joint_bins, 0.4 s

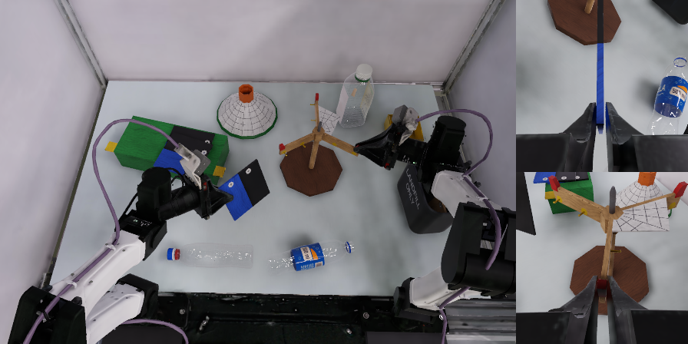R joints -10 87 47 15 -75 -23, 361 -206 201, 40 91 -11, 92 -40 0, 9. L joints -18 56 22 14 35 -9, 247 116 162, 56 -79 -27, -71 -62 34, 5. Camera -180 27 983, 51 2 -86, 2 -100 -1

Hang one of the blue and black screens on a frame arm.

128 128 128 128 128 128 0 87 194 163 154 109 157 0
